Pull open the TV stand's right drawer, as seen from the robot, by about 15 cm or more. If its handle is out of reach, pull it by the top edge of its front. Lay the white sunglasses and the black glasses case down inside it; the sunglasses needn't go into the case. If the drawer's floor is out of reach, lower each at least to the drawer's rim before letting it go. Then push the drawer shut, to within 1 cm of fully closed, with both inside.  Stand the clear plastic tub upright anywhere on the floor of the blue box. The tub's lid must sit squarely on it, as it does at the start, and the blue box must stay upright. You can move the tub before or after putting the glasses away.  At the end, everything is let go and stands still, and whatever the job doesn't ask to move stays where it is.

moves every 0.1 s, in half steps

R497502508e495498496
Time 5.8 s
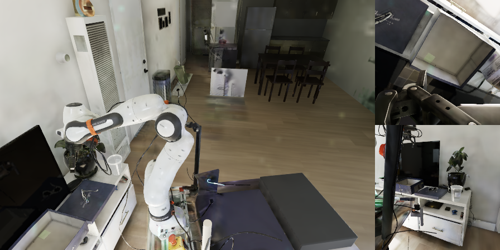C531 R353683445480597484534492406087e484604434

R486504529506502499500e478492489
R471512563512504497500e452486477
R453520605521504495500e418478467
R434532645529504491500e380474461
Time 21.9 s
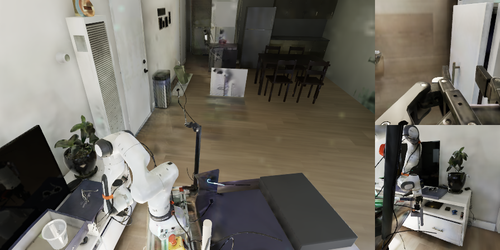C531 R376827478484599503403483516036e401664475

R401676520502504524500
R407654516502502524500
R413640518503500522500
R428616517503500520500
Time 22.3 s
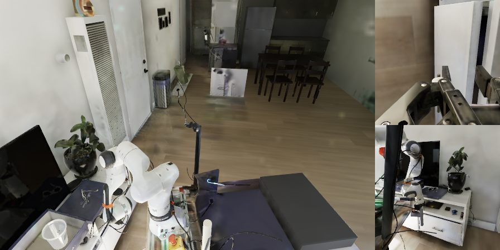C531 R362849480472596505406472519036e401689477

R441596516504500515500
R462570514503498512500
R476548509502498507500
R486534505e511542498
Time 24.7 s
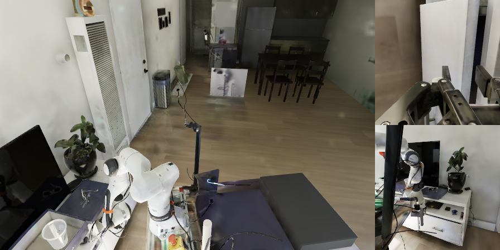C531 R354860482466594506408466518036e404704477

R475518507501500506500
R478522506502500507500
R481524506501502506500
R484524505501502506500
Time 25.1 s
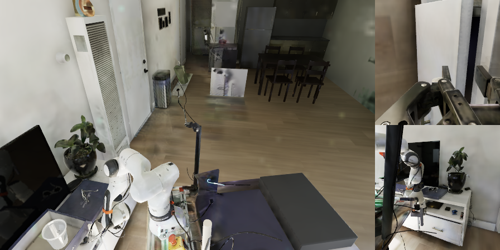C531 R352860482465593506408464517036e404705476

R482524507501502506500
R482524507501502506500
R482524507501502506500
R482524507501502506500
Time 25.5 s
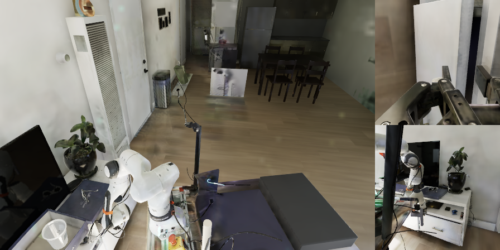C531 R351863482464593506408463517036e405708476

R480524507502502504500
R480526507502502504500e502534484
R480524507504502505500
R480522507504502505500
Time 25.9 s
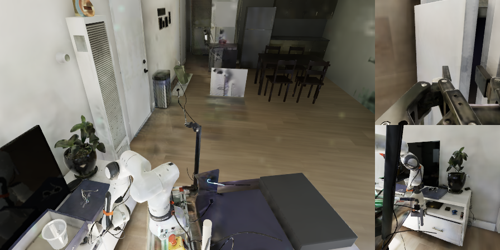C531 R351865482464593505408464517035e406710476

R479522509504502505500
R479520509504504505500
R479518509504504505500
R479518509504504505500
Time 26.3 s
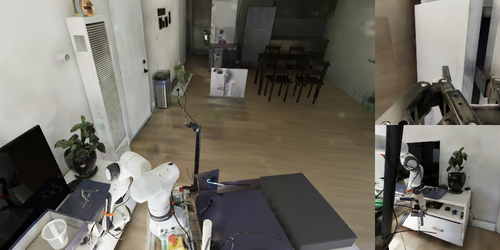C531 R351867482464593506408463517035e406712475

R480518507502502504500
R481518506
R485518504
R488520503502504504500
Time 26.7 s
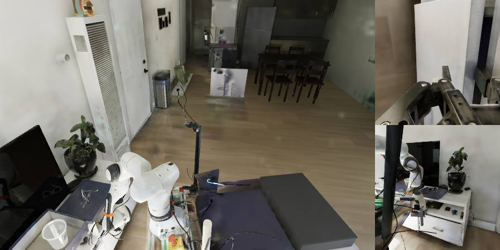C531 R351868482464593506408463516035e406713475

R493522502
R496526502
R502526501
R507528500502504501500
R514530498e500530483
R521530498
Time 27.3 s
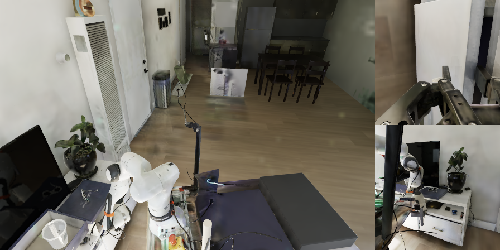C531 R351868482463593505408463516036e407713475

R528532496501504498500
R536532494502504497500
R554534490500504493500
R574536487500504490500
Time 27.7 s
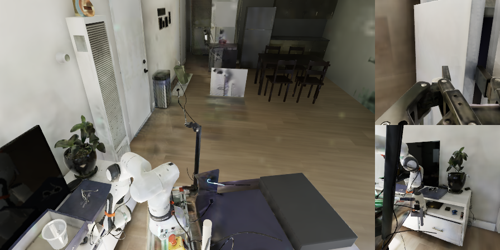C531 R351868482463593505409463516036e407713475

R599538483499504484500
R623538478498504479500
R646536473497504470500
R664536469494504464500
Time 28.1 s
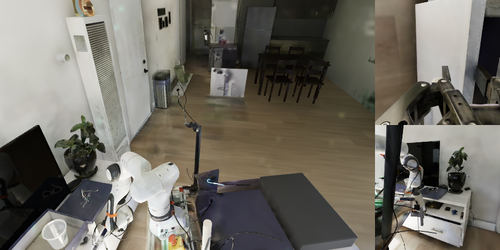C531 R357868481465594505408465516036e407712475

R646536473495504466500
R648536474495506466500
R653536473493506465500
R660536471493506462500
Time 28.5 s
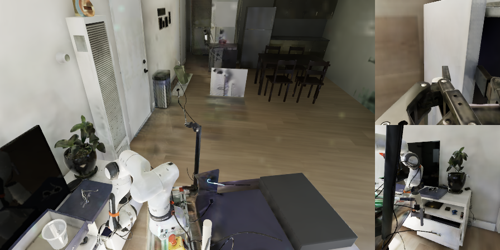C531 R368867479473596504405473516036e405707476

R639536476495506466500
R642536475495506466500
R648536474494506464500
R656536473494506461500
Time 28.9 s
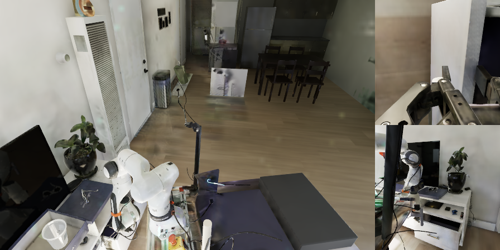C531 R379867477482598503403481516036e404705476

R647536476493506462500
R641536477494506464500
R633536478495506466500
R609536483496506472500
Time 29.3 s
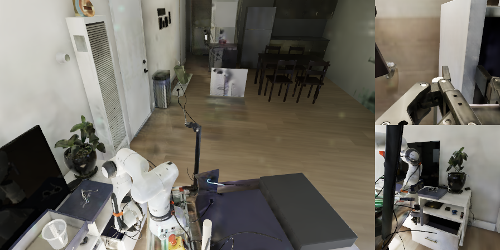C531 R391866474491600501402491517036e402702475

R588538488497504478500
R565514493497504480500
R547488497499506482500
R536468499500506483500
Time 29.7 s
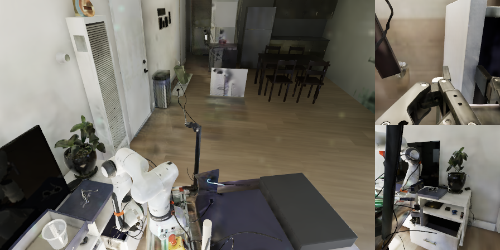C531 R396866473497600499401497517036e401700475

R527446500500506483500
R515438503502504487500
R504436508503506490500
R503448510503506492500
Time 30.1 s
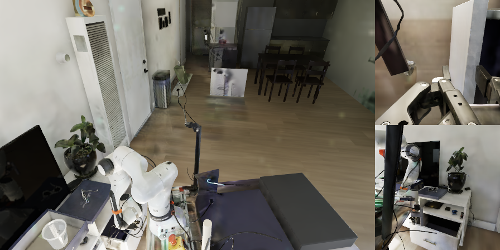C531 R397860472501600498401502516036e399694473

R509464509505506494500
R511476508504506495500
R513486509504506495500
R510488510504506495500
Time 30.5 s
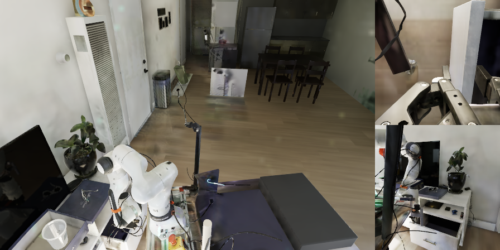C531 R397858472502600497401503516036e398691473

R507490510505506496500
R506490509505504496500
R502492504
R499494502
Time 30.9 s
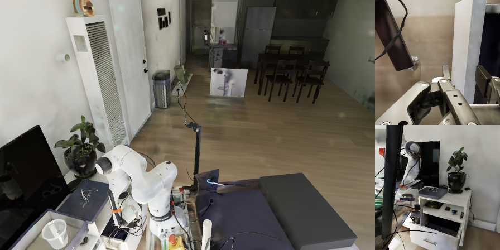C531 R398857474504600499402504518036e397690472

Re502498504
Re507500510
hold
R496504495
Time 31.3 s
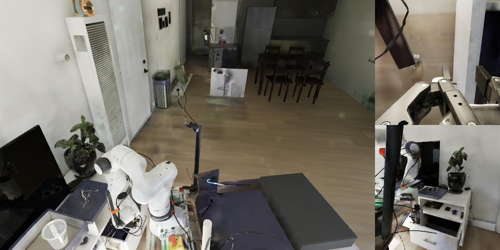C531 R399856474505600501402505520036e396689470

R497504498
hold
R499504502
R499504502
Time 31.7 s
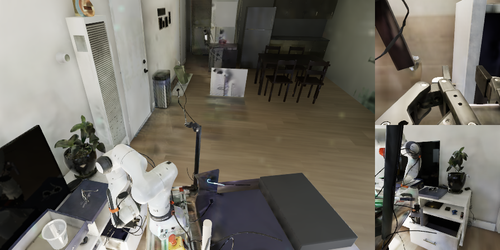C531 R399856474504600499402504518036e397689472

R497504500
R497504500
R497504500
R497504500
R499504502
R499504502
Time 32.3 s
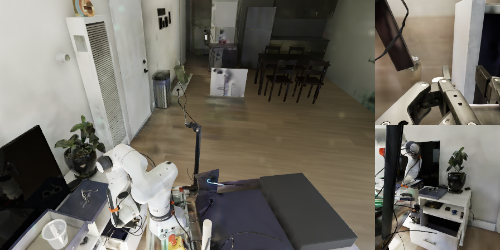C531 R398856473504600499402504519036e397689473

R489466502500500500515
R479430505500500503515
R465378507500500503512
R461334506
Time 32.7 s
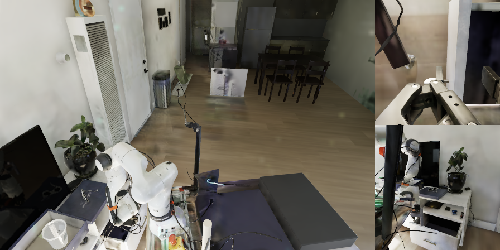C531 R394850475501600500402501519050e397682473

R460304503499498502500
R465290497
R472284494497488498500
R476286495497482498500
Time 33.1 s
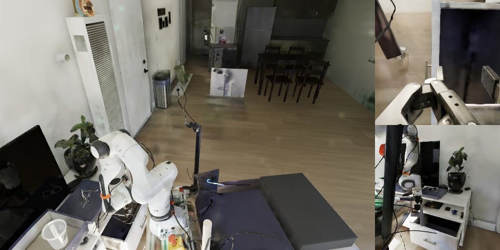C531 R384825478499600501401499516050e399657468

R480288497498470496500
R485290504498462496500
R475298511501454496500
R467304515501450496500
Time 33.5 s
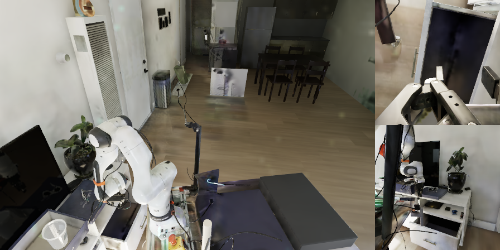C531 R376798480498600500400498497050e408632458

R437332521501448496500
R411360527501446496500
R382408535501450496500e511472458
R360452546502452497500e472516484
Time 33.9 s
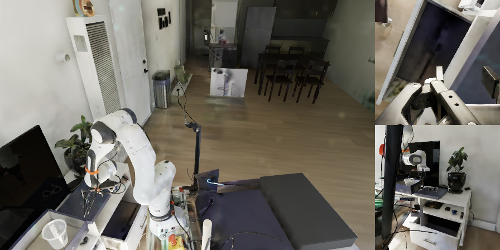C531 R361777484498600499404498471050e415620449

R345492550502458497500
R335522553504460495500
R337542557502464494500
R336552561502464494500
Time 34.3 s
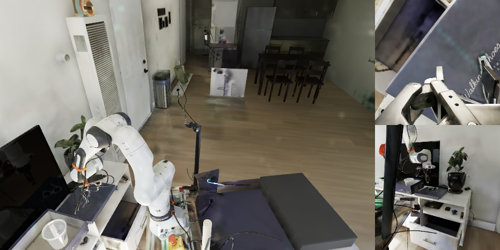C531 R337775488498600499412498453050e408627449

R351552557502468494500
R365546552504472495500
R393538545504478495500
R416530537504484495500
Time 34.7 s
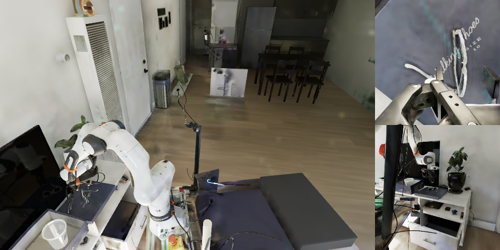C531 R320779493498600498418498443050e400638453

R446522530504490495500
R471516523504494495500
R487512518505496496500
R497508515505496496500
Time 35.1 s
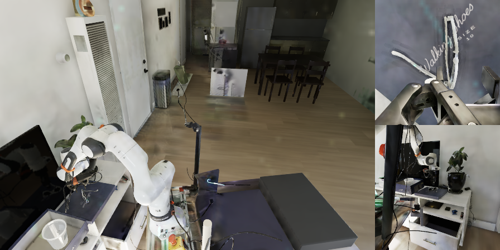C531 R313781495499600498420498439050e397644454

R501506513504498495500
R502504511
R501504508
R501502508
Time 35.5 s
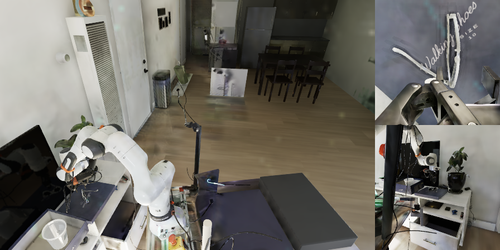C531 R313782496500600499422500438050e396645455

R502502507
R504500505
hold
hold
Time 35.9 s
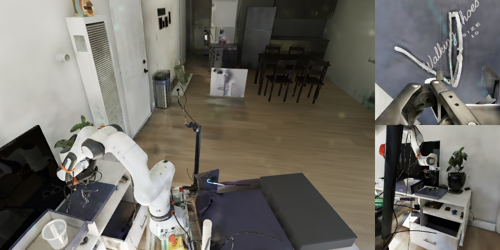C531 R313782497501600500421500439050e396646455

hold
hold
R506524495500500500495
R511550491500500500495
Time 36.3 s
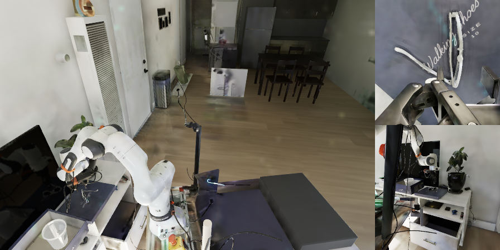C531 R313783497501600500421500439049e396646455

R513566489
R510574490
R501568496
R494560498502498507500
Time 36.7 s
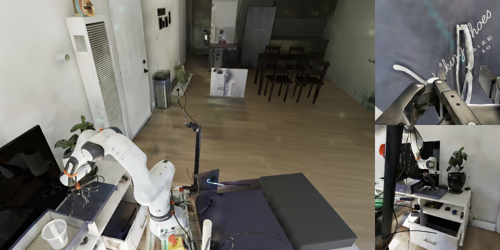C531 R317792495503600498421502439045e394650456

R487550501502498507500
R486544502502498507500
R483530503502498507500
R483518503502500507500
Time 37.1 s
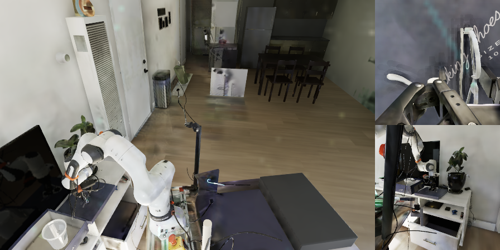C531 R317799495503600499421502439045e393655456

R483510503502500507460
R486504502502500507460
R487504501502500507460
R487504501502500507469
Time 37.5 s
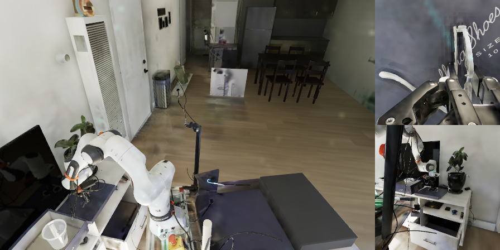C531 R316799496502600499421501439019e392656457

R491504499502500504479
R495504496500500503484
R498504496500500503484
R498504496500500500484
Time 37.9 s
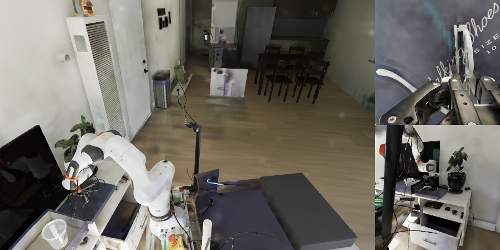C531 R315799496500600500421500439017e392656457

R501504496
R501504496
R501502496
R502502497
R502502497
R502502497
R502502497
R502502497
R504502498
R504502498
R504502498
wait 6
R506462499
R510422497
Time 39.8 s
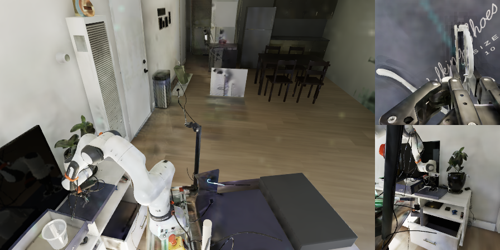C531 R315799496500600500421500439017e392656456

R558404488499508502490
R609388480499516502490
R656394473498524503490
R686404470499526504490
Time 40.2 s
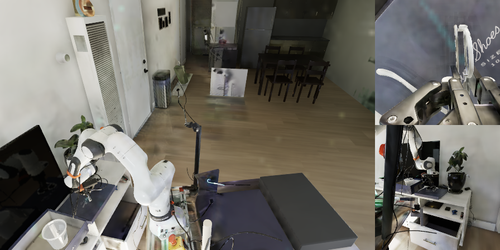C531 R327792493502600499417501445017e397644455

R702414467500528507490
R706420462501530508490
R704422461501530508490
R700424460501530508490
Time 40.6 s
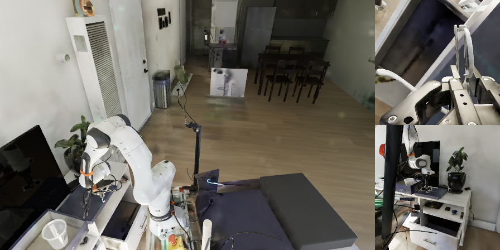C531 R355787488501600498409500458017e408629453

R686456463503530510490
R674490466503532510490
R620552474503528510490
R568602485503522510490
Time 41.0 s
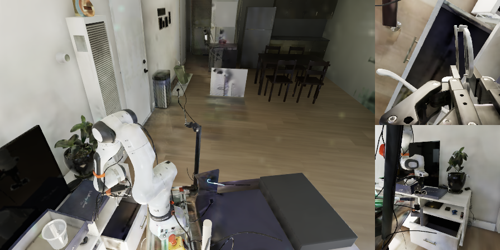C531 R380790482499600498404499473017e414625456

R516642499503516510490
R482672507501514508490
R461688516502514507490
R448694524502514507490
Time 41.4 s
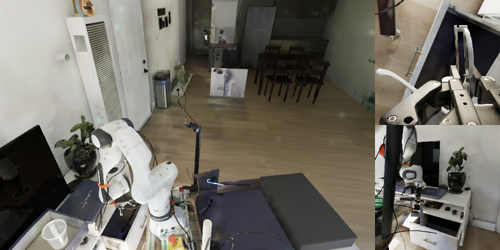C531 R383809480499600498402498479017e406641466

R437694528504512508490
R429692532504510508490
R421690534504506508490
R414688536506504509490
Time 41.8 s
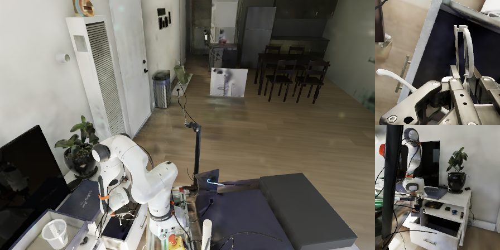C531 R379837480499600496401498483017e398669471

R421686534506502509490
R431684534505502506490
R449668532505502506490
R458650534506502505490
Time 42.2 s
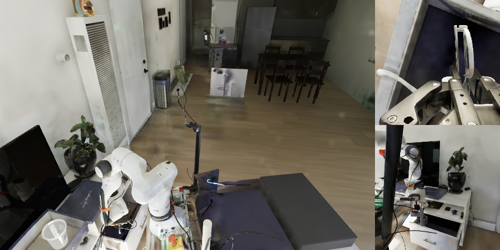C531 R372866480497600497401496484017e396697469

R464618536505502504490
R469592532
R476558527
R473528530
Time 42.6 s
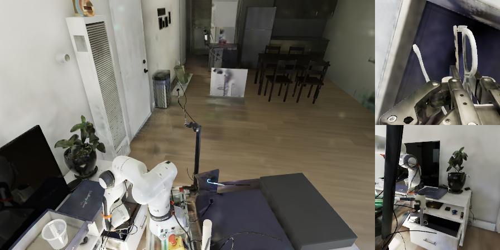C531 R372880481497600497401496484017e399712466

R470506530505500504534
R470494530503500502534
R473490527503500502534
R477490525503500502524
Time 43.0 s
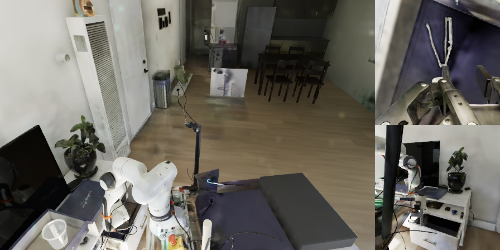C531 R370881482496600498401495484041e399714465

R483490520502500501514
R491492513500500500505
R496494505
R499494502
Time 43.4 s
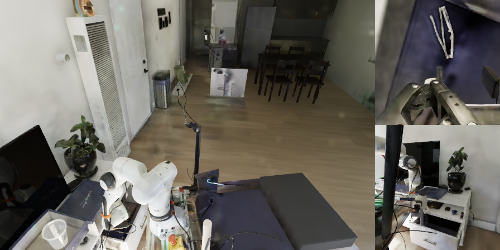C531 R368880485495600499401495484050e399714465

R501496498
R501496498
R501496498
R501496498
R503496500
R504496498
R504496498
R504498498
R504498498
R504498498
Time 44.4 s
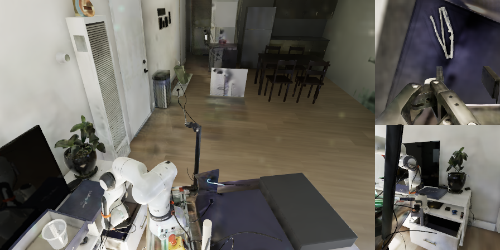C531 R368880485495600499401495484050e399714465

hold
hold
hold
hold
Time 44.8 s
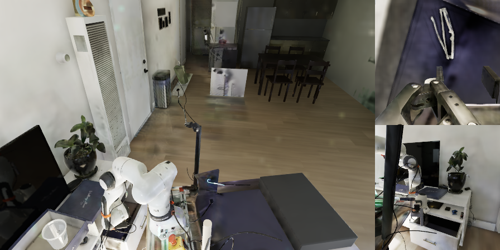C531 R368880484496600498401495484050e399712465

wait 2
R504460501
R508422499
R517370500502500501537
R526330499502500501537
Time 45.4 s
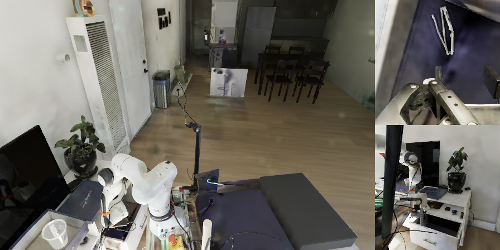C531 R369871485495600500401495484058e397704467

R544308500499500502534
R561298498497498500524
R570294496496498502515
R571294495495498504505
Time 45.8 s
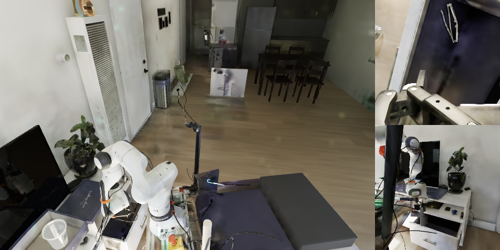C531 R375849488496600501401496486087e397682472

R552292493494498505500
R534290495493500510500
R508290496492502511500
R490290497491504513500
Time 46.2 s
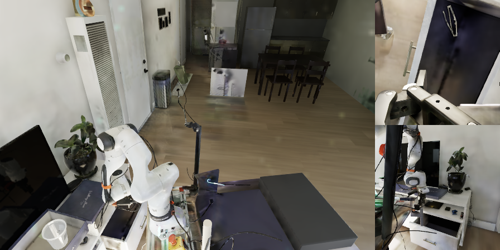C531 R381818489493600499401493491087e408651475

R472294502487506515500
R458296507487510518500
R428314517483516523500
R403334528482524524500e602400468
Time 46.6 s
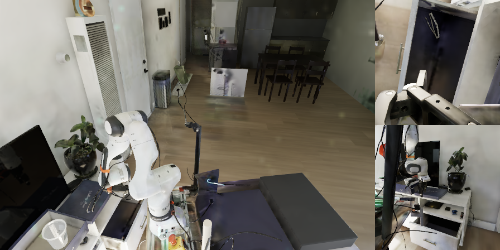C531 R374791490484598492401484499087e424629472

R367382536479532529500e564458497
R335422543478534531500
R305466546477534535500
R291496553474534538500
